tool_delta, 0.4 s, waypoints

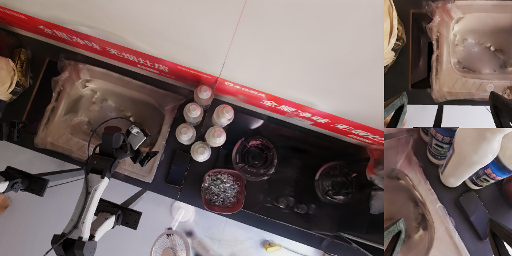R -176 954 34, 63 73 25, 62 -29 -73, 98. L -639 828 115, 13 89 43, 95 1 -30, 98. Camera 1123, 0 99 10, 100 0 0

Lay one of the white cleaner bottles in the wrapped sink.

R501493532473544549500
